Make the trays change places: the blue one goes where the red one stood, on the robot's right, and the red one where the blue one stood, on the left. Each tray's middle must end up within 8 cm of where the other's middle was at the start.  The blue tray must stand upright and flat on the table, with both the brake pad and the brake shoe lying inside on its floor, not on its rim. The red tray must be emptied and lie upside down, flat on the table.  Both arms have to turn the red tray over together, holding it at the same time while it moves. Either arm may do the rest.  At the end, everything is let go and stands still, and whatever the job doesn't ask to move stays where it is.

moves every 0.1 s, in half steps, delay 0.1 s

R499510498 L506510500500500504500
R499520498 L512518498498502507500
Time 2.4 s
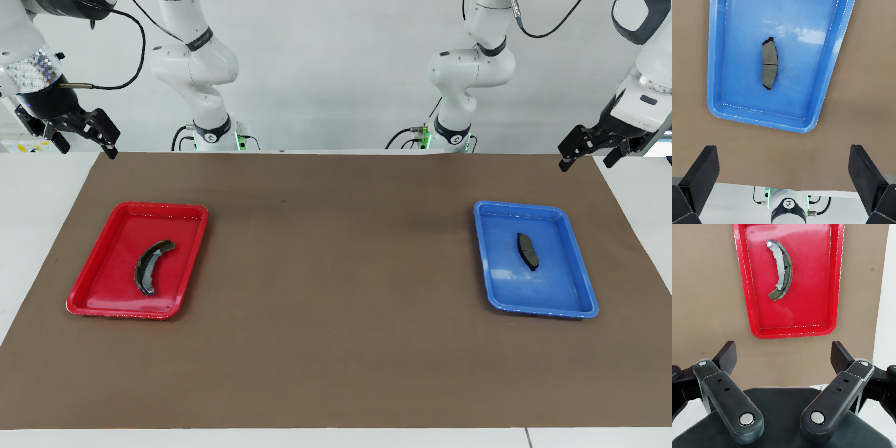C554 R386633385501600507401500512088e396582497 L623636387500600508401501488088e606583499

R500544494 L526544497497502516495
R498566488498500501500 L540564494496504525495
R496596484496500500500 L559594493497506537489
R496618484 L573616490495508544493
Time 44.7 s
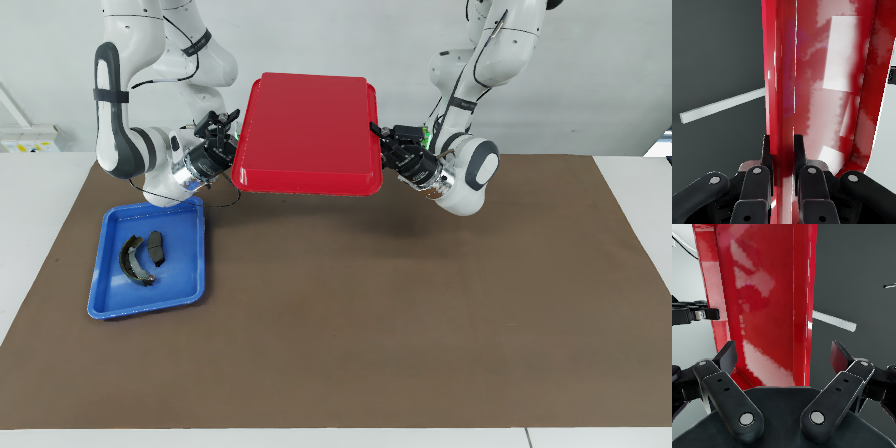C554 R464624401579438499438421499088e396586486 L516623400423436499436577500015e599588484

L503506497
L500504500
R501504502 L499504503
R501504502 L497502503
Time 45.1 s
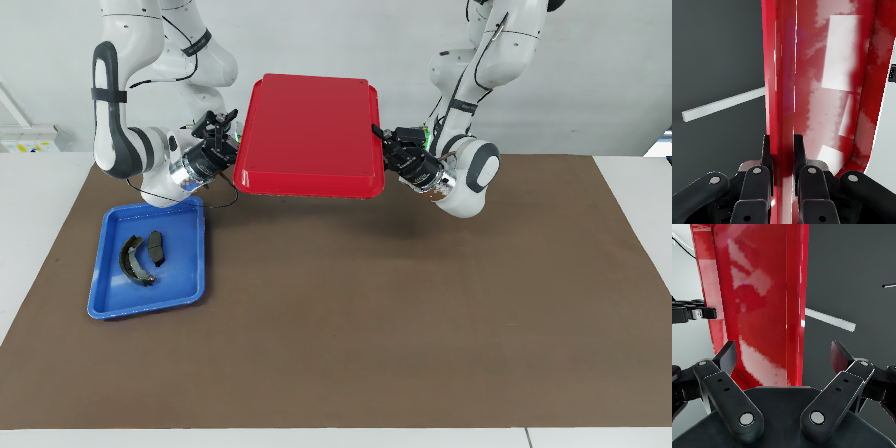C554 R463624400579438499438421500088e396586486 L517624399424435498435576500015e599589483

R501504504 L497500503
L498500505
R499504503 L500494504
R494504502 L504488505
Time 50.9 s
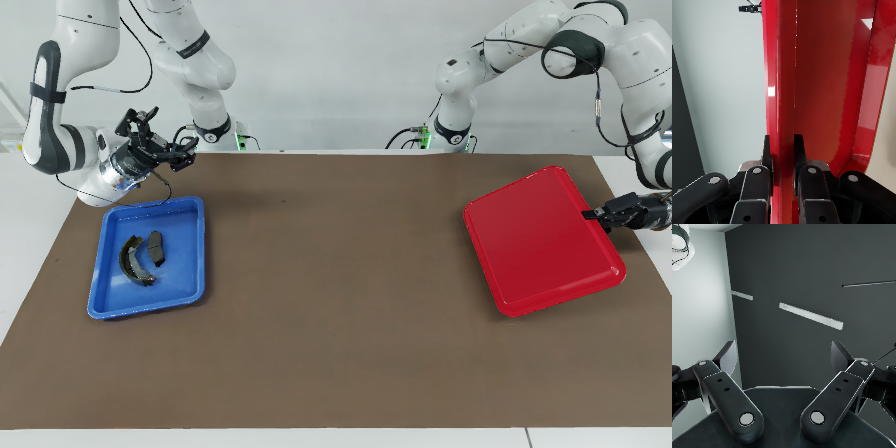C554 R426624401578438500438422500088e386587483 L640670384401499487499600500015e642612467

L503552501
L501550497
L501546497
L500536496
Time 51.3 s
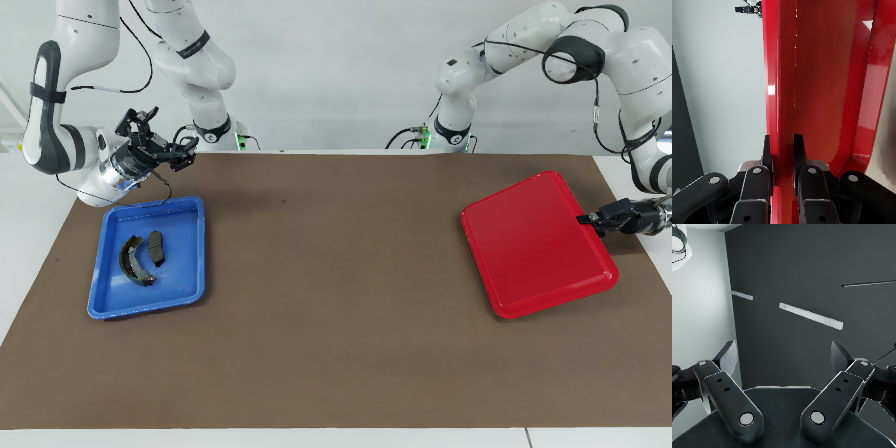C554 R426624401578438500438422500088e386587483 L640676384401499487499600500015e643614465

L500528496
L501518497500500496490
L503512497
L504510500499502492514
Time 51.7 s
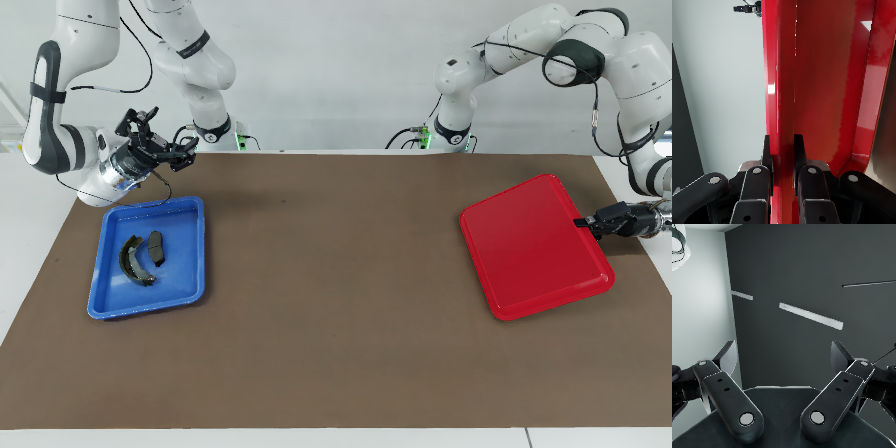C554 R426624401578438500438422500088e386587483 L640678384401498487498600500015e643615465

L506508504500502489512
L509512507501504485531
L512514509501502480525
L517532506503502473525
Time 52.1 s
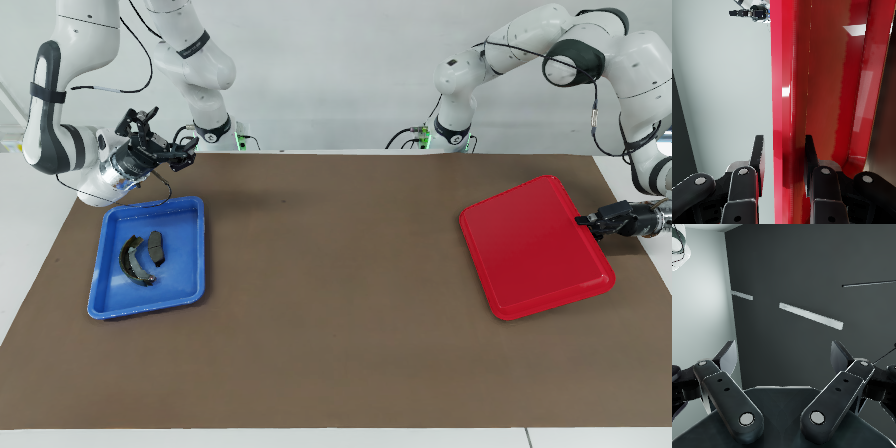C554 R426624401578438500438422500088e386587483 L641679386401502489502600501039e643615465

L521548505503500467514
L525566504503500461511
L524578502501498457500
L523582500501500455505
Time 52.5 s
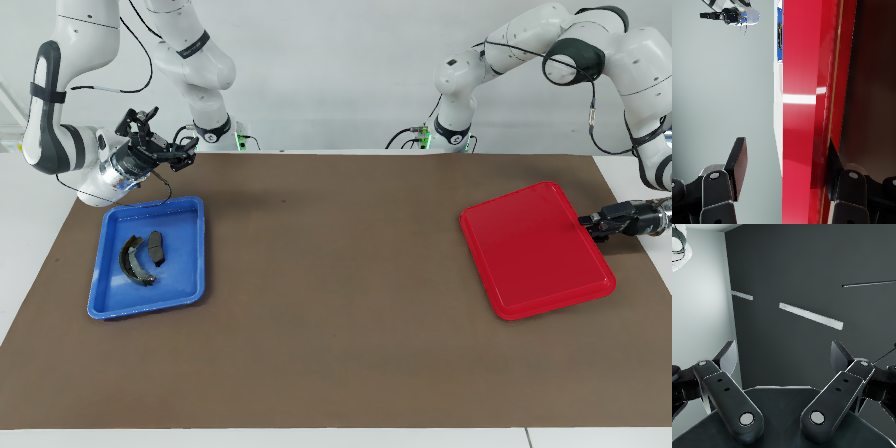C554 R426624401578438500438422500088e386587483 L645687387402518490518598503057e643615465

L519582499502500454500
L515580501502500459500
L513578501503498461500
L508568505500498466500
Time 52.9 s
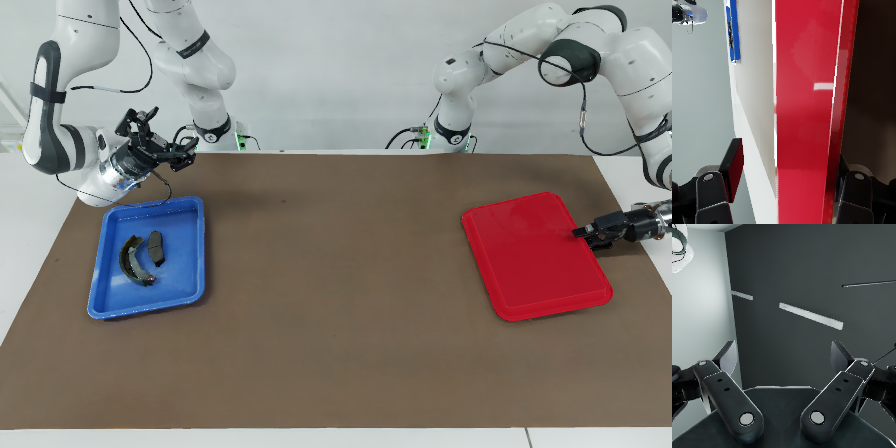C554 R426624401578438500438422500088e386587483 L649699386408537491537593505058e640614464

L505560509502498470500
L502546512500498477500
L502538512499498481500
L509528514499498485500
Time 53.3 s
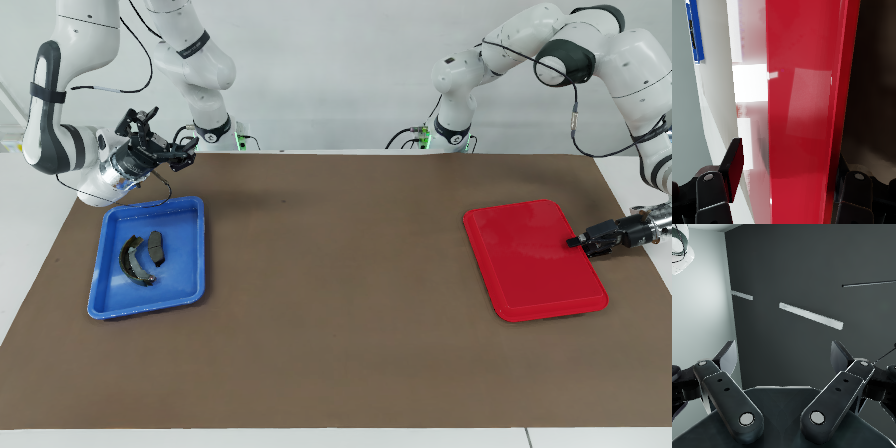C554 R426624401578438500438422500088e386587483 L650706386412547492547588506058e638614463

L516522513500500487500
L526514514500500489500
L536510512499500492500
L544506509500500494500
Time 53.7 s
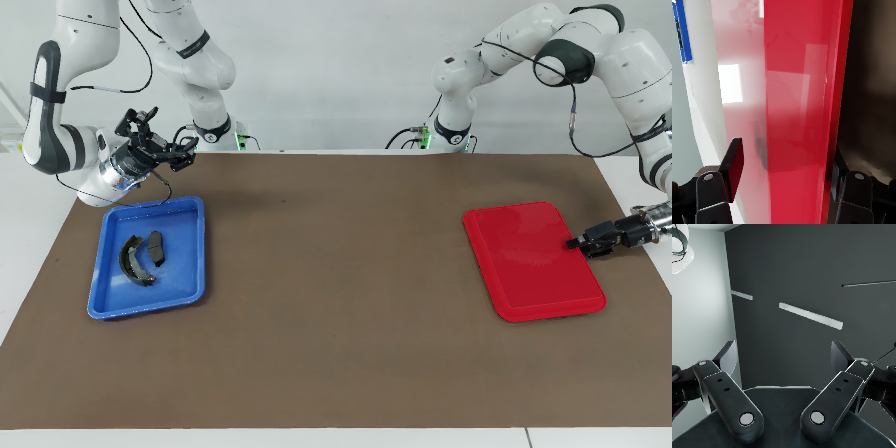C554 R426624401578438500438422500088e386587483 L653708387414551491550586506058e638613463

L550504507
L554486508499500496506
L556470507499502498506
L557440509500502500516
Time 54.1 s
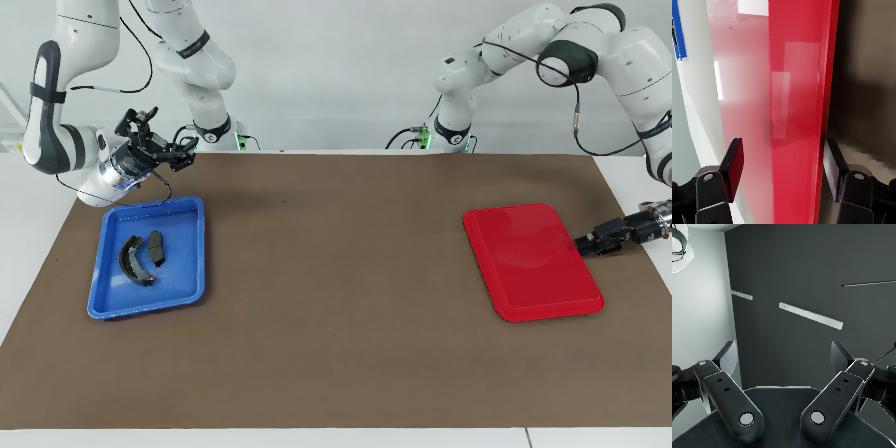C554 R426624401578438500438422500088e386587483 L660706388415552490552585506063e640614464

L558418508502502499511
L558406506504502499520
L555400505506502498511
L544418503506502498513
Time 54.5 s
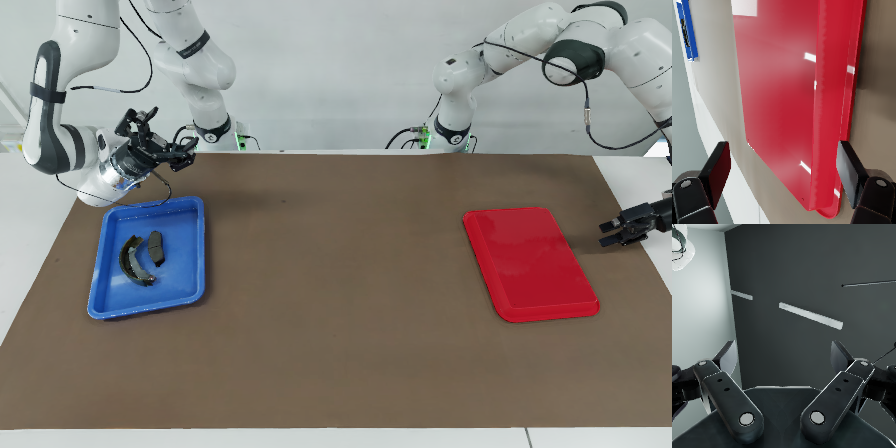C554 R426624401578438500438422500088e386587483 L668692389415551490551586504082e643614466

L533438503505500496506
L518470502
L507492502
hold
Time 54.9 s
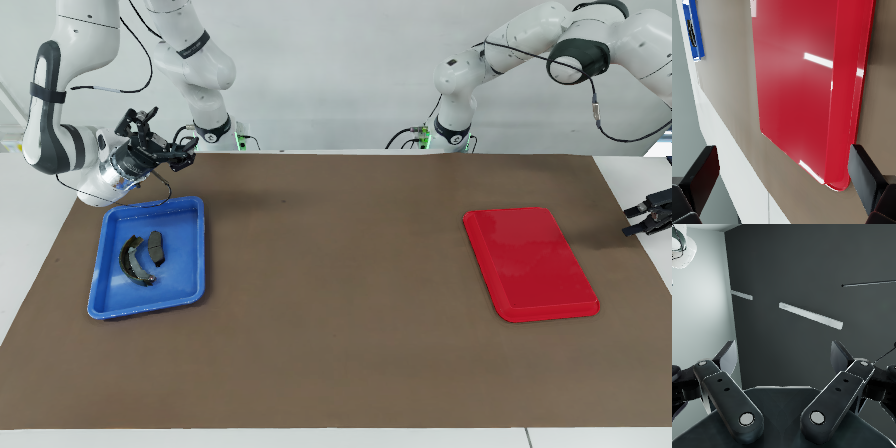C554 R426624401578438500438422500088e386587483 L673684389416553490553585504087e645614467

L499504503
L499504503
L498504501
L498504501
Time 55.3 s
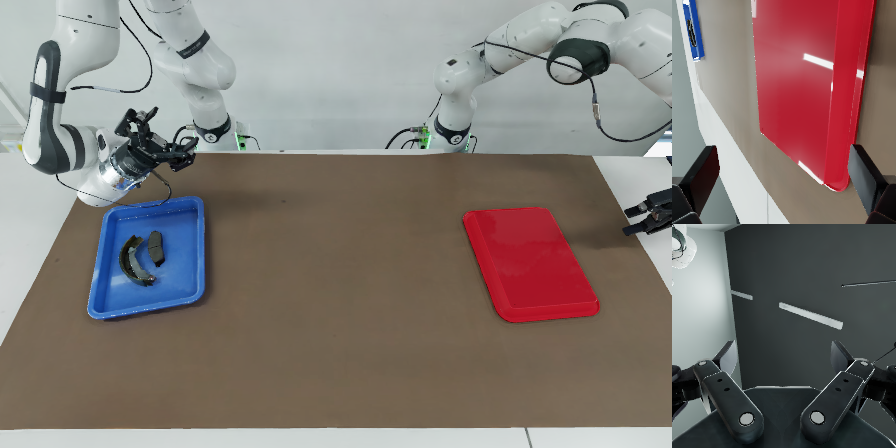C554 R426624401578438500438422500088e386587483 L673684389416553490552585505087e645614467

L498504501
L500504500
L499504498
L499504498
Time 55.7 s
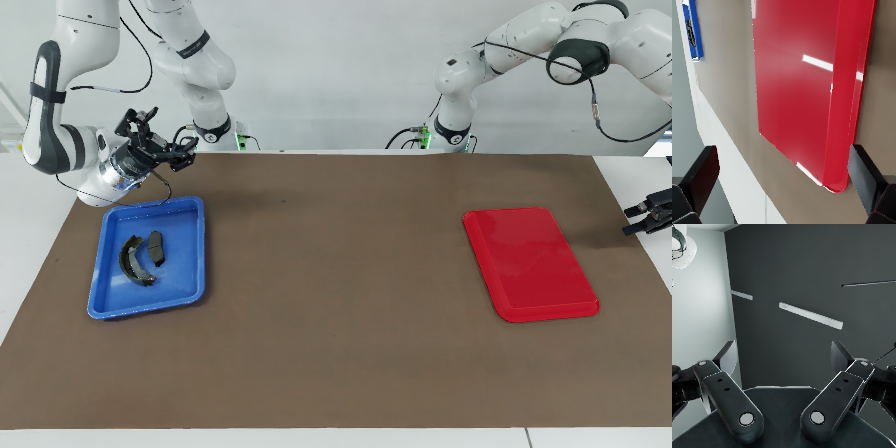C554 R426624401578438499438422500088e386587483 L672684389416553491553585506087e644614467

hold
hold
hold
hold
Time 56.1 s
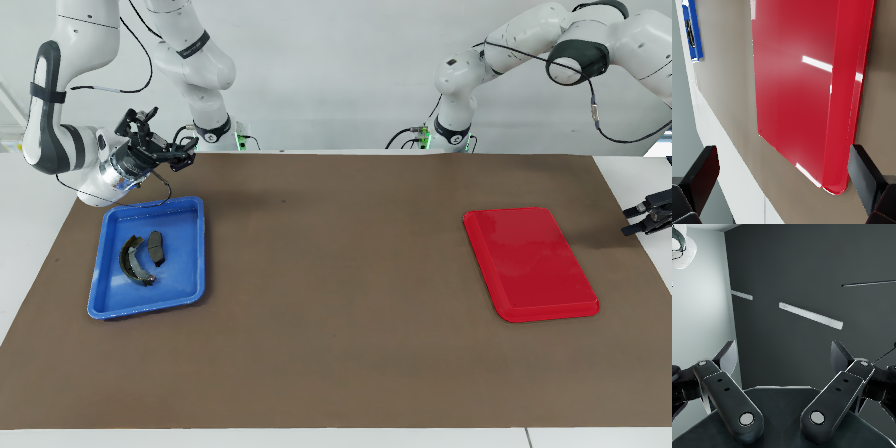C554 R426624401578438499438422500088e386587483 L672684389416553491553585506087e644614467

hold
hold
hold
hold
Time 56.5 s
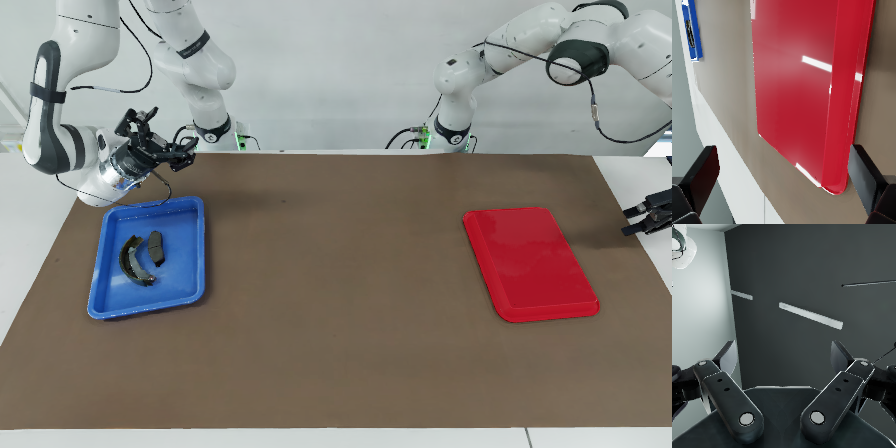C554 R426624401578438499438422500088e386587483 L672684389416553491553585506087e644614467

hold
hold
hold
hold
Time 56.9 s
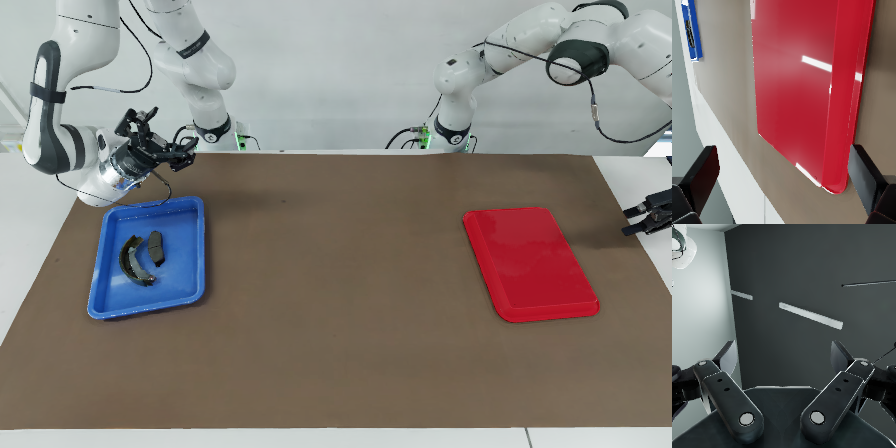C554 R426624401578438499438422500088e386587483 L672684389416553491553585506087e644614467

hold
hold
hold
hold
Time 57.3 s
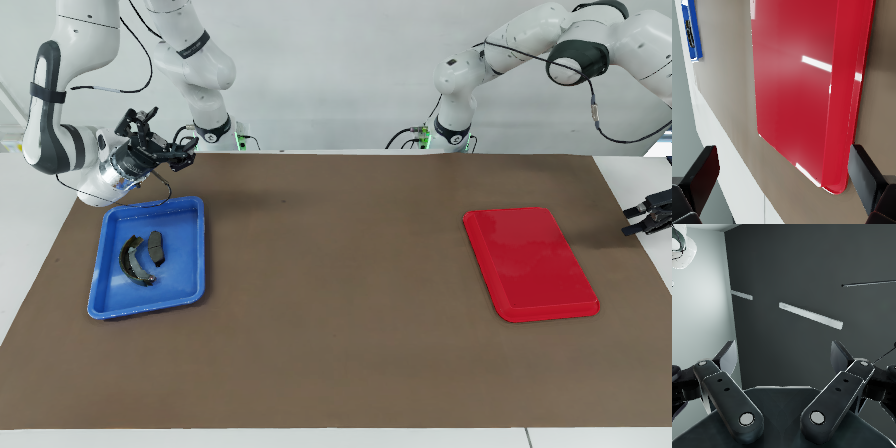C554 R426624401578438499438422500088e386587483 L672684389416553491553585506087e644614467

done
